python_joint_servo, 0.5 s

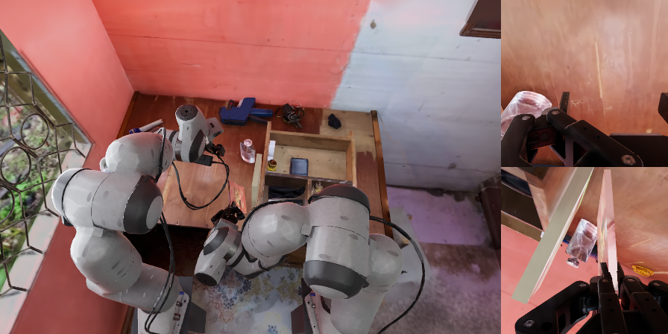R joints 68 8 5 -145 -82 117 124, 312 59 142, 87 -16 -47, -5 91 -41, 8. L joints -14 6 0 -135 -3 151 4, 534 165 146, 16 -7 -99, 25 97 -3, 88. Camera -134 -18 1224, 49 1 -87, 1 -100 0
right.servo_j([1.192, 0.148, 0.087, -2.532, -1.431, 2.041, 2.159])
right.gripper.move(0.008)
left.servo_j([-0.250, 0.108, 0.001, -2.361, -0.058, 2.633, 0.062])
left.gripper.move(0.088)

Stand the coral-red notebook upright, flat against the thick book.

right.servo_j([1.093, -0.024, -0.001, -2.653, -1.447, 2.298, 2.340])
right.gripper.move(0.000)
